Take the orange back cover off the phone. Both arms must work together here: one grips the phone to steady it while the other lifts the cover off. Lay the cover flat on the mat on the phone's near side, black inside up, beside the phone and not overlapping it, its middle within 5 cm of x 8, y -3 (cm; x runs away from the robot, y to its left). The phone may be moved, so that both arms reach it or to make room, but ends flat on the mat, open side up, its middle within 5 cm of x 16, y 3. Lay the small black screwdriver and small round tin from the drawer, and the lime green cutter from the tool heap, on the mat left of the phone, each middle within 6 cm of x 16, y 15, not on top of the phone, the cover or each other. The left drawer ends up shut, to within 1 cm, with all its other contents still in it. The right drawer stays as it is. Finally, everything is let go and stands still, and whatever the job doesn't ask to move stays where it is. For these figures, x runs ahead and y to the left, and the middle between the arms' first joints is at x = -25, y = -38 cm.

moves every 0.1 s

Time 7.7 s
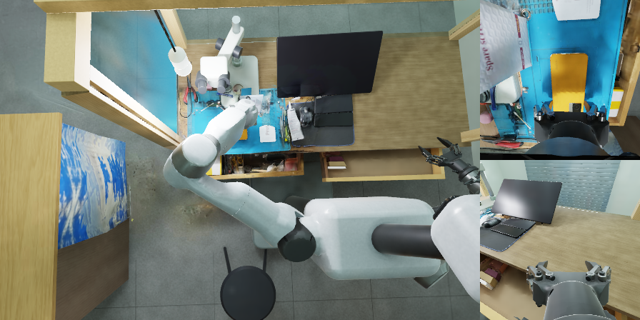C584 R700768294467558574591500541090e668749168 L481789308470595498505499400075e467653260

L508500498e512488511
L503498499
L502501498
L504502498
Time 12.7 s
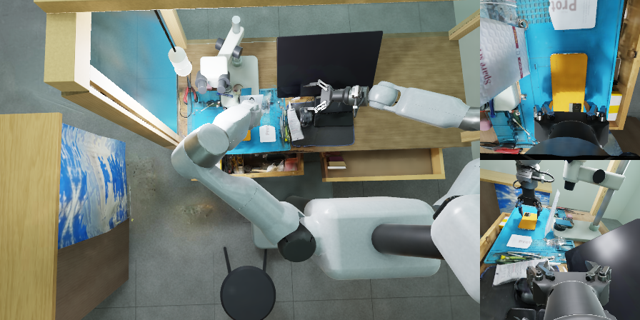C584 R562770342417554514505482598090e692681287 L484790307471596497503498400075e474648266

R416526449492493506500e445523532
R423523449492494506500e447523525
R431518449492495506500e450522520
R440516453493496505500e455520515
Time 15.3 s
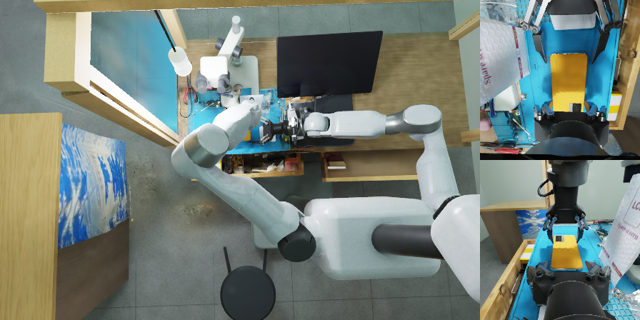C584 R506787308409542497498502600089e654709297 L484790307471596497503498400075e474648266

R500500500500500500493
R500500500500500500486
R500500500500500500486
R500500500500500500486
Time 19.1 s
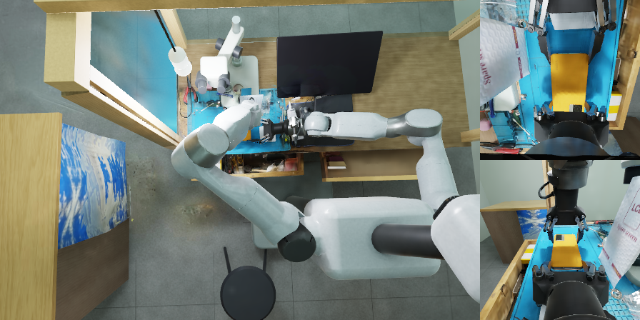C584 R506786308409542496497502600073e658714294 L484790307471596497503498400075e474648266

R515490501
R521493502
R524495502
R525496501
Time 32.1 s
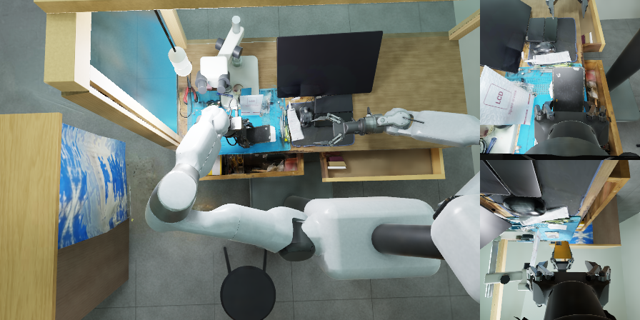C584 R575754298403524496505501400089e707674273 L516769300551586501503499400073e459646236

R568476484499503504500e550491434
R552477481499503505500e539497439
R535480483500503505500e527500451
R520487490500502504500e516501469
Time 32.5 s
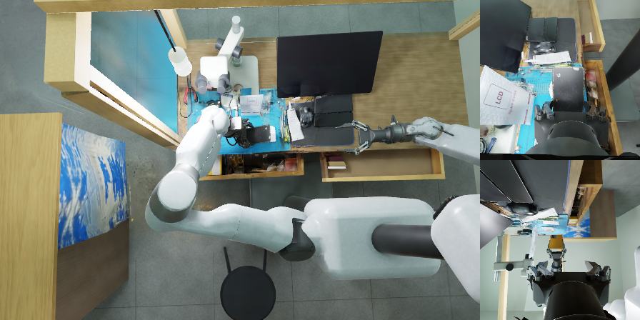C584 R594746290402518497503500400089e721672253 L516769300551586501503499400073e459646236

R508493497e506501486
R502497501
hold
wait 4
L493505497500500507500
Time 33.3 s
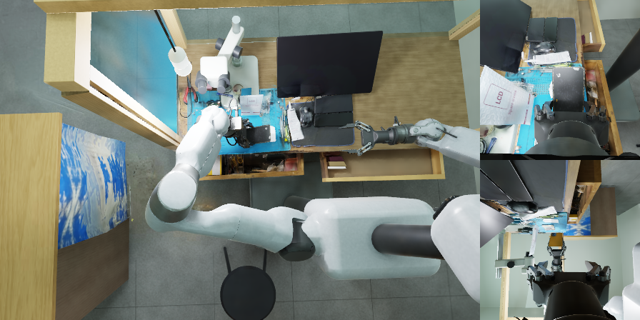C584 R595745290401517498502500400089e723672250 L515770300550587501503500400073e459645236

L487510494499500515500
L486510492499500517500
L486511491499501517500
L486511490499501517500
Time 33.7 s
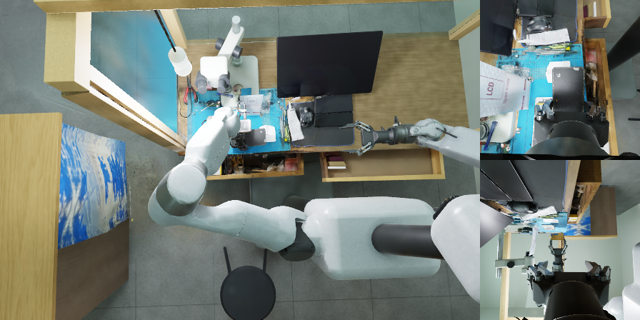C584 R595745290401517498502500400089e723672250 L508775298527596501504500400073e464638241

L487511490499501517500
L487512490499501516500
L487512491499501516500
L488513492499500516500
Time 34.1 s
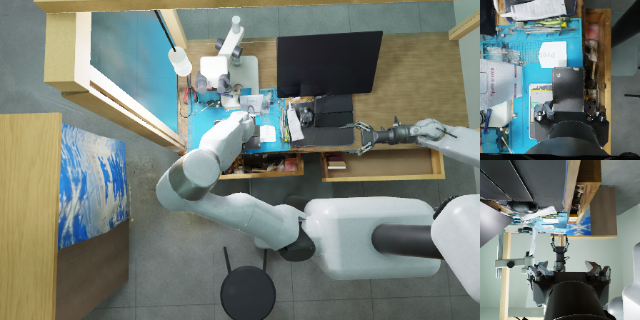C584 R595745290401517498502500400089e723672250 L501780295502600500504500400073e470635249

L491514493499501514500
L496520494499501507500
L500524497
L499517499e507507516
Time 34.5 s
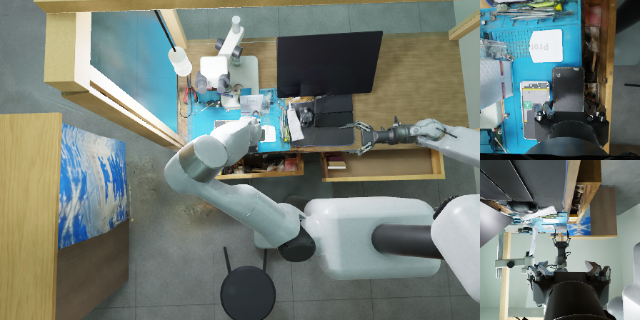C584 R595745290401517498502500400089e723672250 L500787293493600499503499400073e474637258

L499509501e509500513
L498504501
L498502500
L499501501500500500514
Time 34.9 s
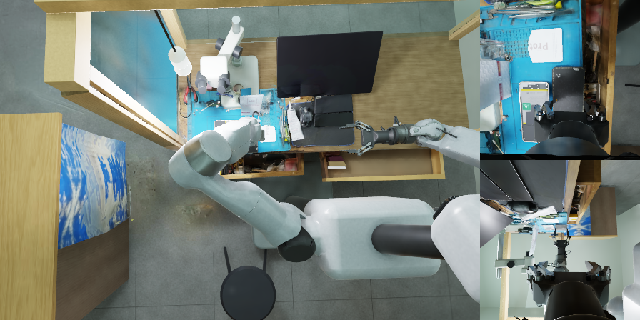C584 R595745290401517498502500400089e723672250 L500789293493600499503500400073e476637260

L499500501500500500508e509495507
Le511494508
L497500501
L499480501
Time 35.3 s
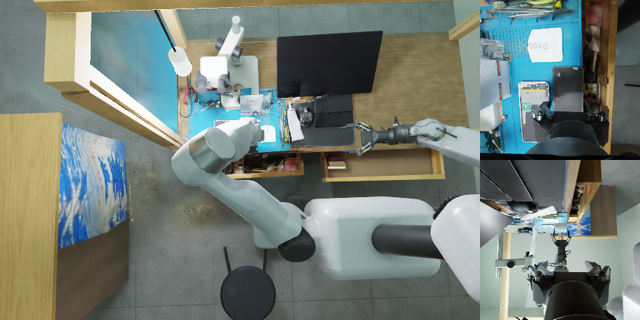C584 R595745290401517498502500400089e723672250 L500788292493600499503499400081e478635261

L499460501
L501471502
L501491500
L501500496
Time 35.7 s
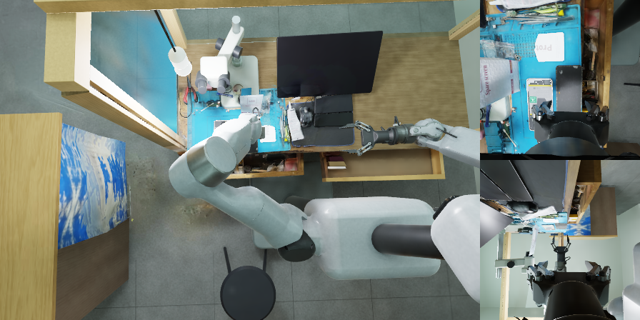C584 R595745290401517498502500400089e723672250 L499779293493600500503500400081e478629255

L502500498
hold
hold
hold
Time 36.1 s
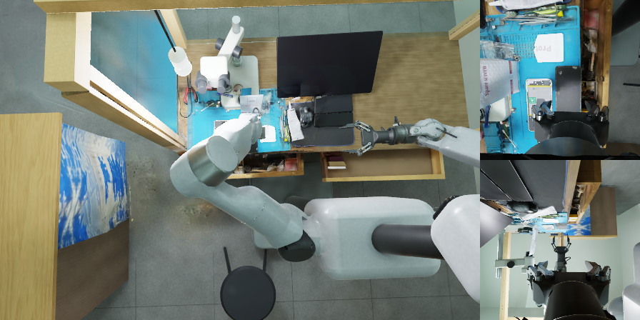C584 R595745290401517498502500400089e723672250 L500779293493600499503500400081e478628255

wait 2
L501503485501498498494
L502506471502497496494
L503507461502497496487
L503503476502498497487
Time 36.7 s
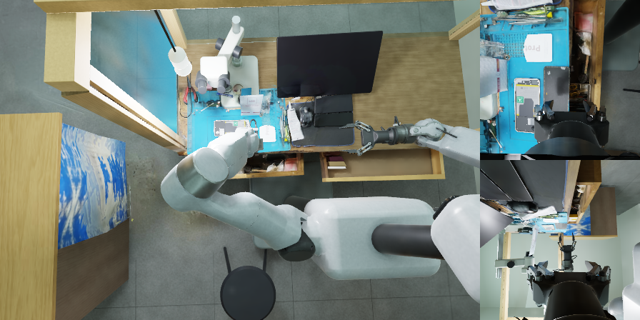C584 R595745290401517498502500400089e723672250 L500781284497600502507503400073e474629249

L503506476502497496487
L502509473504497496487e489503483
L504511467502497495487e491503484
L503519475500497496487
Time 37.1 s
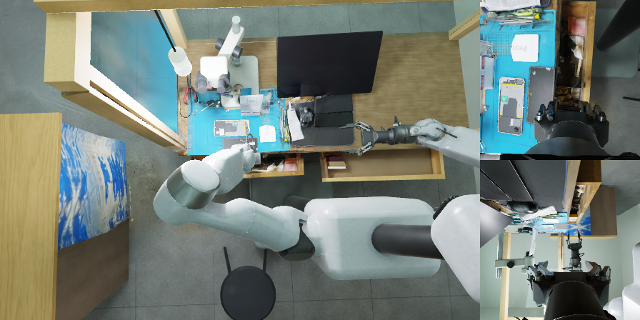C584 R595745290401517498502500400089e723672250 L501785273503600506511506401052e469631243

L501528482500497497487
L500522487500498498487
L498524494499498499487
L498531500499499499487
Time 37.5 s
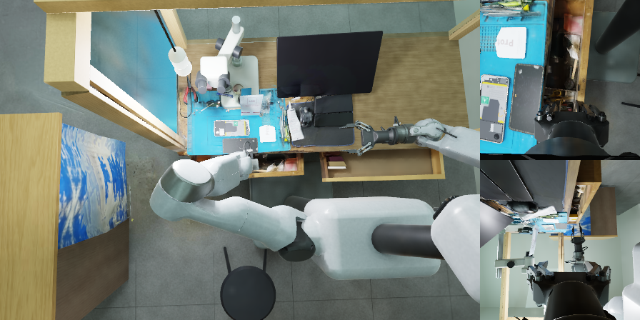C584 R595745290401517498502500400089e723672250 L502794268506600506514505401037e465639244

L498530501499499499487
L498530501500498499487
L498534502500498498492
L498531500
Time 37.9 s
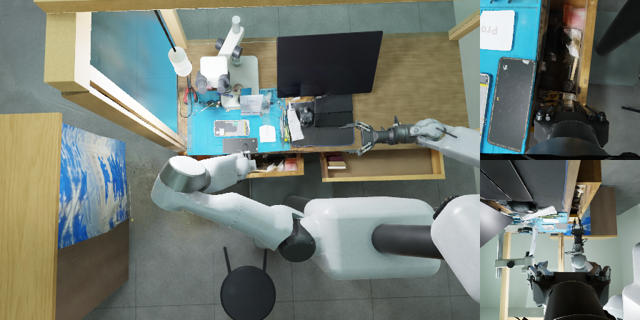C584 R595745290401517498502500400089e723672250 L502808267509599505517503401021e460653248

L497520496498499499500
L499514490496499499500
L499508483495499499500
L500503478495499498500
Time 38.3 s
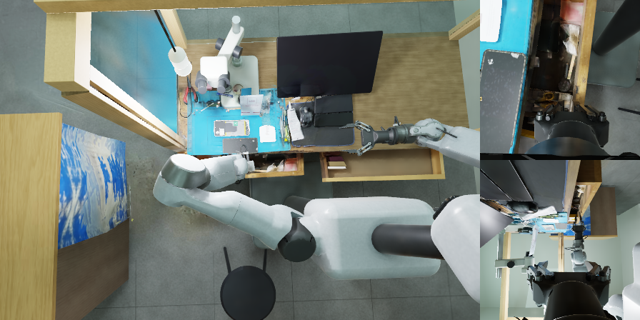C584 R595745290401517498502500400089e723672250 L502813264511599501518499402019e459658249

L500501467494499498500
L501501461493499498500
L501500461494498498500
L501500464494498498500
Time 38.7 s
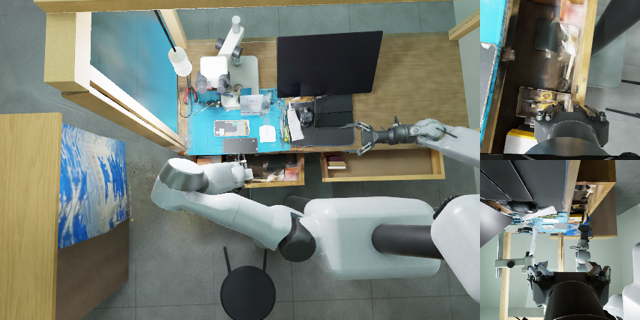C584 R595745290401517498502500400089e723672250 L502813251514599494519491402019e459657247

L502500466494499498500
L502500468495499498500
L501500477497499498500
L501500488
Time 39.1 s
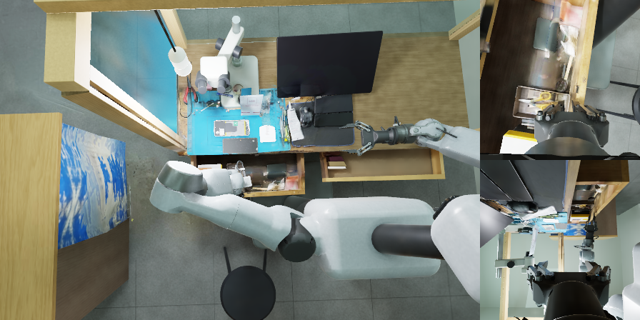C584 R595745290401517498502500400089e723672250 L502813241516598489520486403019e458657245

L500500498
L505485513
L510471526
L507479521
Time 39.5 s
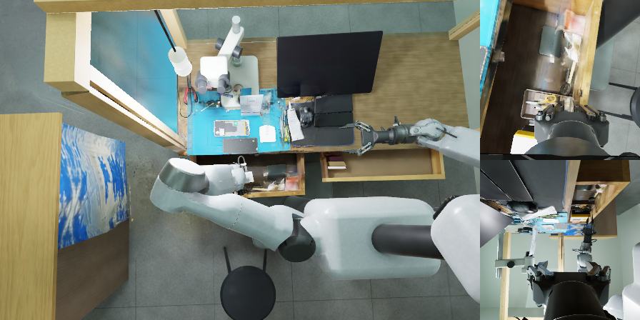C584 R595745290401517498502500400089e723672250 L504807246516598489521485403019e460652246

L502494508
hold
hold
L503506500497496507523
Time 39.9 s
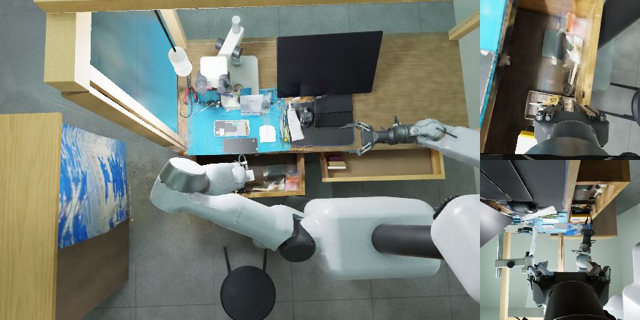C584 R595745290401517498502500400089e723672250 L504807247514598488522485404023e461652247

L506512501495492514523
L515515502496492513516
L515516502496492513500e511535537
L513516501496491514500e529527558
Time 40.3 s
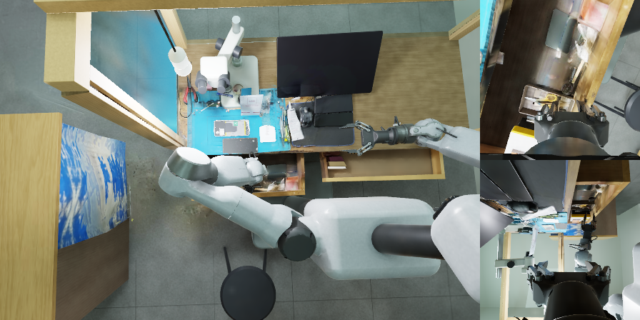C584 R595745290401517498502500400089e723672250 L507813247494598482539485409042e463665258

L511516504496493515500
L509515502495494513500
L507513504497494511500e543516546
L504511505498495509500e538512535
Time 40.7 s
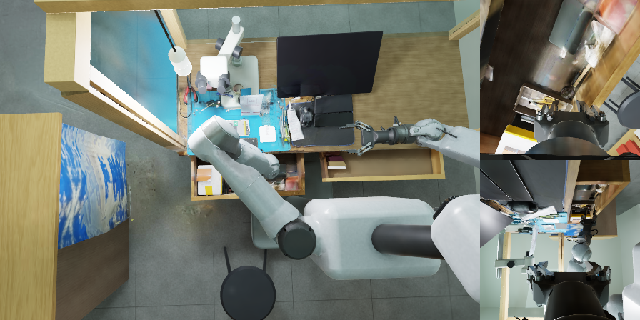C584 R595745290401517498502500400089e723672250 L510818247479594474551488415042e480672279

L503507504499498505500
L502506504499498504500
L502506502499497505500e530503521
L503507504499498505500e538501525
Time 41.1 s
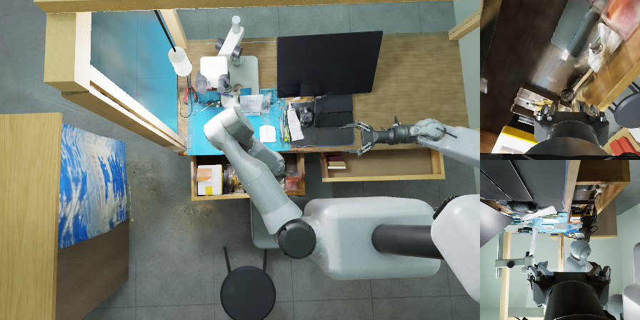C584 R595745290401517498502500400089e723672250 L512820247474592471556490417042e490675287

L500506503499499506500
L501506502499497505500
L503506502499497505500e533503516
L502504504500499503500e529499514
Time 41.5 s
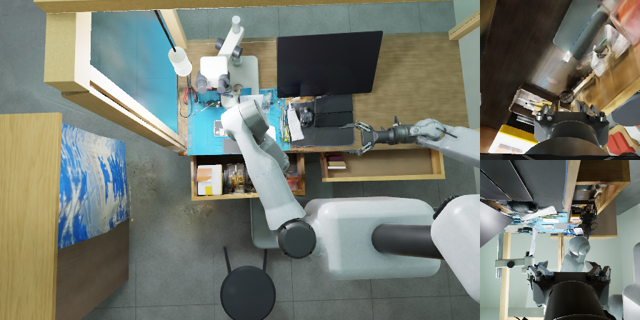C584 R595745290401517498502500400089e723672250 L513822247468590469559493420042e501676293

L499502503
L498500501
hold
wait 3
L496509498
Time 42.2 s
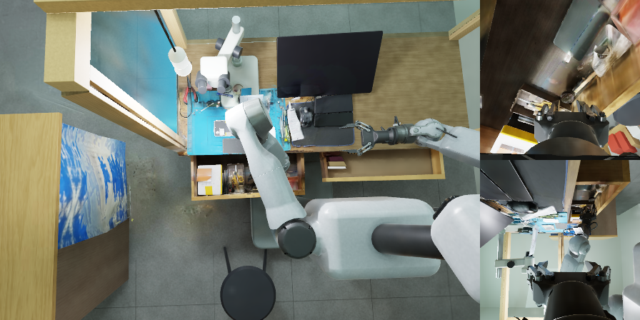C584 R595745290401517498502500400089e723672250 L512823248468590469559493419042e504677294

L492518495
L492517492e520511508
L495512494e525506509
L495508497
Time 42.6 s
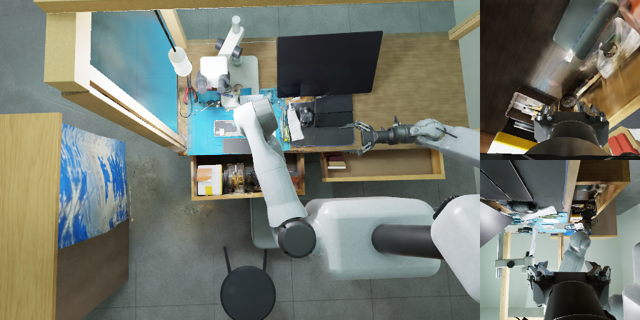C584 R595745290401517498502500400089e723672250 L510828246468590469559493419042e509680296

L495508495
L498505497
L500502498e510500503
L501501499500500500494e512499504
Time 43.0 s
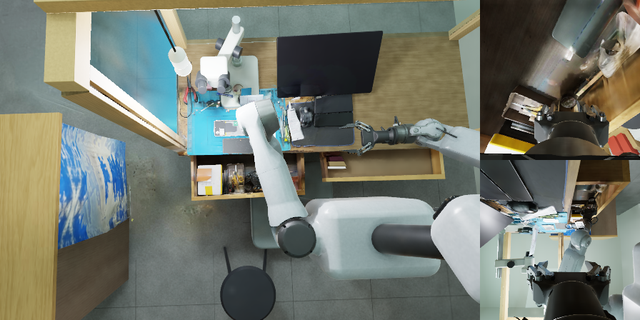C584 R595745290401517498502500400089e723672250 L509830245468590469559493420042e511682296

L500500500500500500494
L499500500500500500488
L500500500500500500488
L502495502500500500488
